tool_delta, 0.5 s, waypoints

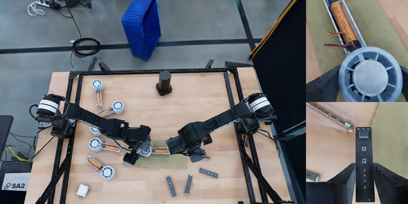R 161 945 219, 7 99 7, -96 9 -27, 19. L -40 991 202, 52 82 -23, -42 1 -91, 59. Camera 1035, 0 91 42, 100 0 0

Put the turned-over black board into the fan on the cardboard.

R497551492459513610486 L500500500500500500485
